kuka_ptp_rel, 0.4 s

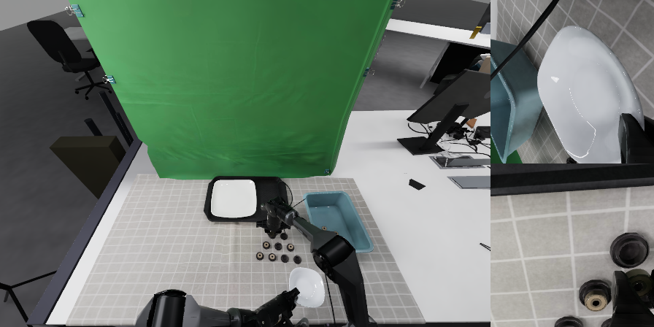R joints 31 122 -96 0 68 36, 361 -75 48, -2 -1 -100, -8 -100 1, 21. L joints -88 101 -50 95 22 -26, 106 -123 83, 40 -63 -66, -37 55 -75, 3. Camera -48 33 923, 69 1 -72, 0 -100 -2

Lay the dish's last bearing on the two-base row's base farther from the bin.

R: PTP_REL {A1 -0.33, A2 0.87, A3 0.22, A4 0.02, A5 -0.97, A6 -0.34}
R: GRIP(7.0)
L: GRIP(0.0)
